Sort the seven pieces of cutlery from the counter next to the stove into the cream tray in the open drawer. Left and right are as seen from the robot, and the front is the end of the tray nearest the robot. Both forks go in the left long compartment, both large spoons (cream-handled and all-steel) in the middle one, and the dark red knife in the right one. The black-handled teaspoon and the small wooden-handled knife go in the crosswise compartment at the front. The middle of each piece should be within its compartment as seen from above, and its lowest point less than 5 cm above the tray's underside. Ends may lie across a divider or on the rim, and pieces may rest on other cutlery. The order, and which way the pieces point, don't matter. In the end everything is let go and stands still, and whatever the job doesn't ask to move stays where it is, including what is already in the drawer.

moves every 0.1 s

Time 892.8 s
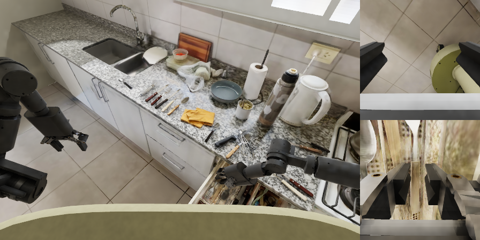C549 R550703331469591526429459558018e640600285 L401643334501600498600499501079e382608293 E500548

hold
hold
R501494499
R501488498
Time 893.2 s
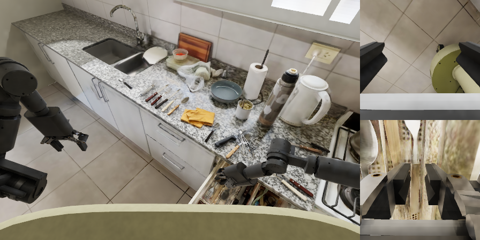C549 R550702330469591526429460557018e640599285 L401643334501600498600499501079e382608293 E500548

R501487499
R502487500498500497508
R502487499496500494508
R501486499495500494506
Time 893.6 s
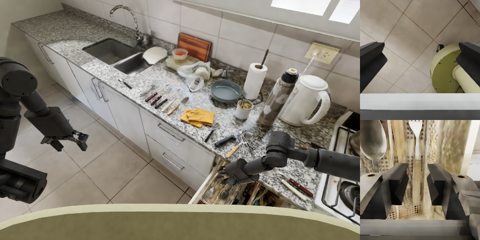C549 R552697329475594522427467559024e638596289 L401643334501600498600499501079e382608293 E500548

R501487499495500494500
R501493500498500497500
R499497501
hold
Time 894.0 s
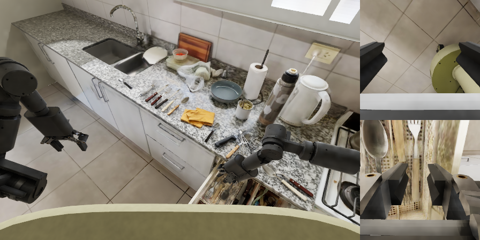C549 R551694329478596519425471560024e636593292 L401643334501600498600499501079e382608293 E500548

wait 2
R503489501499502500500e503494502
R512462502497505500500e511478507
R521431500495508499500e519459509
R530413492494508497500e523448508
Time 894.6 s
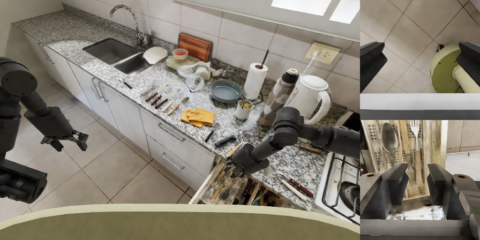C549 R558673327481597514431476568024e641583294 L401643334501600498600499501079e382608293 E500548

R535412482495506496500e525447502
R534428478497504496500e522455497
R524456484499502496500e514471496
R509483495e505489499
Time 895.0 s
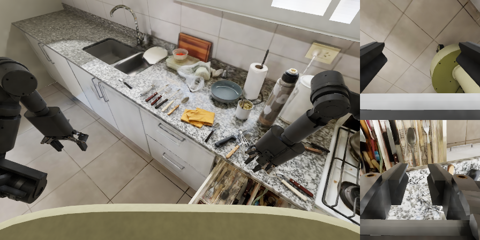C549 R569647321487598512434482573024e649566294 L401643335501600498600499501079e382608293 E500548

R501497500
hold
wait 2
R502500503500501500500e502500499
R508500514500505500500e503501498
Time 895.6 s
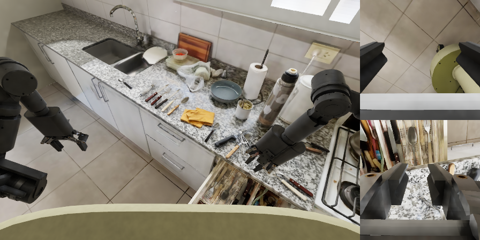C549 R570647322487598512435483574024e649566293 L401643334501600498600499501079e382608293 E500548

R516501528500511500500e504502497
R525503540499516500500e504503496
R535504546498520499500e505504496
R545505548498523499500e505504495
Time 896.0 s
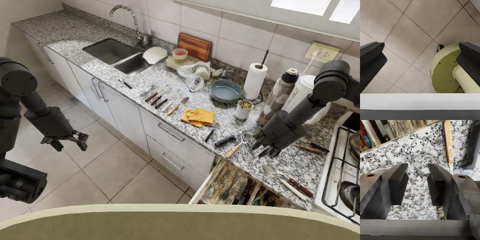C549 R583649339491599513457485589024e651567292 L401643334501600498600499501079e382608293 E500548

R555507546498525499500e507504494
R564510542497527499500e507504494
R570511534496527499500e506504494
R572512524495527499500e506504494
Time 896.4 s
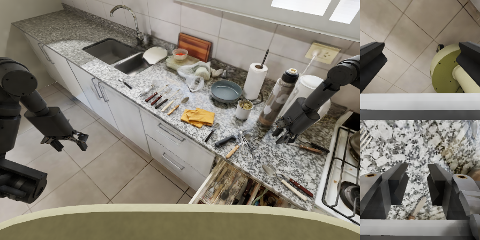C549 R608652354497599511490489599024e654569289 L401643334501600498600499501079e382608293 E500548

R572513514494526499500e505503495
R566513505495523499500e505503495
R558512499495520499500e505503495
R548510495495517500500e503502497
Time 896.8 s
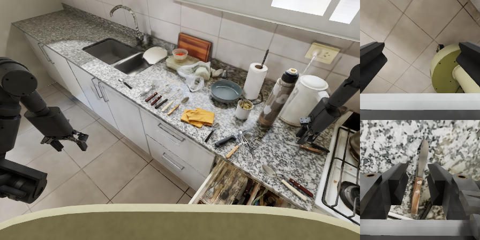C549 R639658357501600502529498596024e656570287 L401643334501600498600499501079e382608293 E500548

R534507494497513500500e503501497
R520504496498507500500e502501498
R507502498e500500500
hold
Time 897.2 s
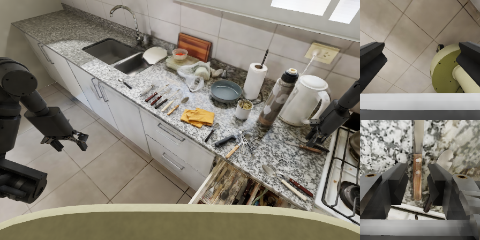C549 R647659355501600500538500593024e657571286 L401643334501600498600499501079e382608293 E500548

hold
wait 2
R500506500
R501512499
R501514498
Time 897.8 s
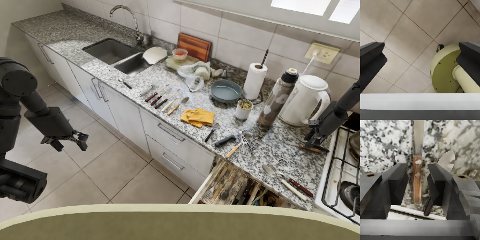C549 R647662355500600500538500593024e657572286 L401643334501600498600499501079e382608293 E500548

R501514498
R501509499
R500509500
R500512500
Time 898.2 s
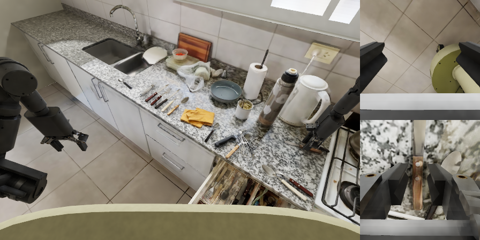C549 R647667355500600500538500593024e656574286 L401643334501600498600499501079e382608293 E500548

R500510500
R500507500
R500503500500500500475
R500501500500500500475
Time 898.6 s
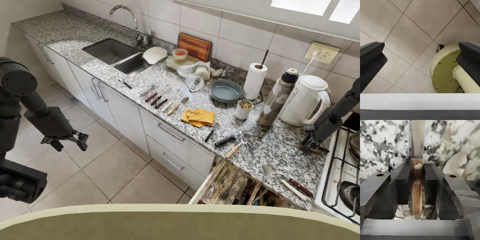C549 R647669355500600500538500593014e656575286 L401643334501600498600499501079e382608293 E500548

R500500500500500500486
R500500500500500500487
R500500500500500500487
R500500500500500500487
R500494500
R501488500
